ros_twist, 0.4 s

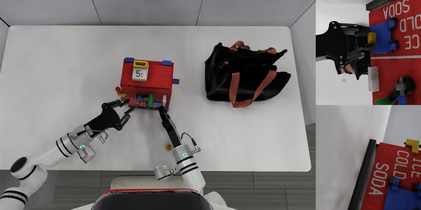R 329 -28 83, 92 37 -15, 3 31 95, 26. L 317 78 203, 56 -83 -2, 83 56 6, 21. Camera 147 -11 866, 25 0 -97, -1 -100 0

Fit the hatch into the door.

right_twist: {linear: {x: 0.000, y: -0.001, z: -0.002}, angular: {x: 0.00, y: 0.00, z: 0.00}}
right_gripper: {position: 0.037}
left_twist: {linear: {x: 0.000, y: 0.000, z: 0.000}, angular: {x: 0.00, y: 0.00, z: 0.00}}
left_gripper: {position: 0.021}
